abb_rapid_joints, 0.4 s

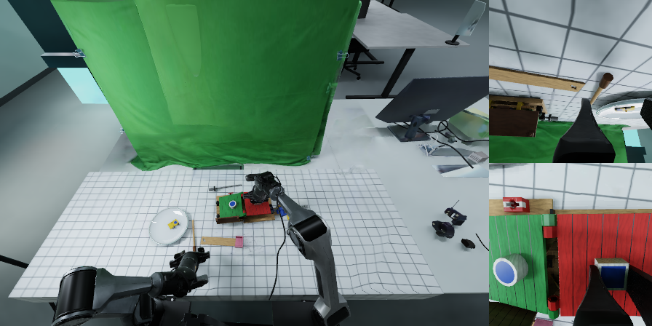R joints 27 123 -99 -4 54 19, 423 -81 72, 16 9 -98, 14 -99 -6, 30. L joints -68 79 -21 61 47 51, 193 185 56, 62 14 -77, -24 97 -2, 59. Camera -58 -43 899, 65 2 -76, 2 -100 -1
T_ROB_R: MoveAbsJ [27.2,123.3,-99.4,-4.0,54.3,19.4], vmax, fine, tool0;
T_ROB_R: g_MoveTo 29.9;
T_ROB_L: MoveAbsJ [-67.7,78.5,-20.8,61.2,47.0,50.8], vmax, fine, tool0;
T_ROB_L: g_MoveTo 59.4;

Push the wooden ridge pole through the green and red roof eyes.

T_ROB_R: g_MoveTo 0.0;
T_ROB_L: MoveAbsJ [-68.6,79.0,-20.2,61.5,46.5,50.2], vmax, fine, tool0;
T_ROB_L: g_MoveTo 59.8;
